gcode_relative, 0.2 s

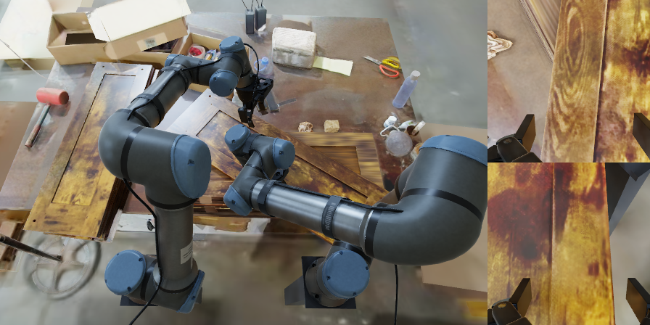R 268 -132 210, -22 -42 -88, -81 58 -8, 87. L 562 -69 244, -22 -29 -93, -88 46 7, 88. Camera -103 -38 1174, 46 2 -89, 1 -100 -2

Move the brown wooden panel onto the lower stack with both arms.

T1 G91 G1 X0.0 Y0.0 Z0.0 A0.0 B0.0 C0.0 S87.4
T2 G91 G1 X-9.1 Y-21.5 Z-17.5 A-0.3 B0.2 C-4.0 S87.6
